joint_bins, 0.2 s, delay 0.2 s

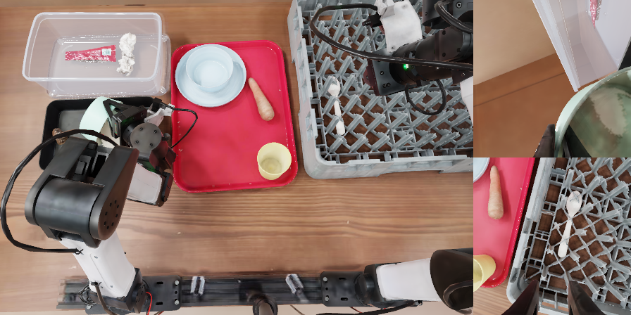R joints 4 94 106 -78 -6 -12, 364 -215 284, 39 11 -91, 28 -96 0, 20. L joints -14 116 29 84 -57 111, 397 303 123, 72 69 -4, -29 25 -92, 6. Camera 63 31 783, 30 -1 -95, -2 -100 0

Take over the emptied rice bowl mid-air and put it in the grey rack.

128 128 128 128 128 128 52 128 127 128 127 127 127 0
